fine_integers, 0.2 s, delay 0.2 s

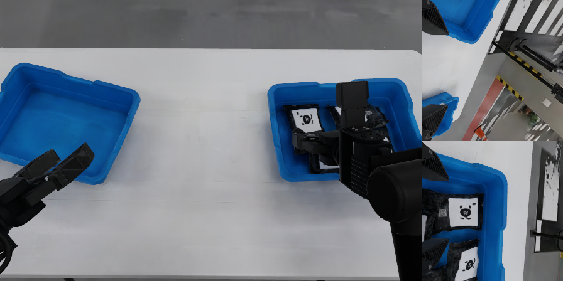R 560 -224 89, 66 13 -74, 18 -98 -2, 82. L 419 220 239, 84 -43 -33, -16 -78 61, 96. Camera 129 -21 845, 46 2 -89, 5 -100 0
55963,-22443,8950,-28514,-2467,-10926,8167,41932,21969,23915,21323,2452,12596,9634

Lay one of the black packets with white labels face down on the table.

56256,-22711,8226,-28756,-2535,-10608,8193,41886,21872,23838,21317,2550,12237,9582
